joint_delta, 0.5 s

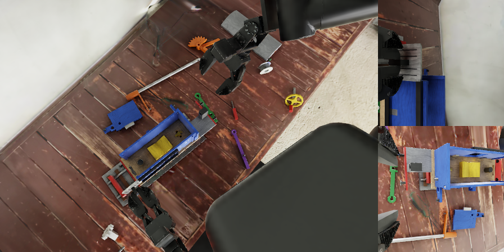R joints -47 -84 74 -118 -32 20 34, 363 -263 206, 19 50 -85, 97 -22 9, 70. L joints 1 44 -74 -87 25 -39 52, 311 158 111, 96 -14 -26, -15 -99 -2, 10. Camera 180 48 953, 18 -20 -96, -75 -66 0

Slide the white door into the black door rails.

L503512499498511487479490
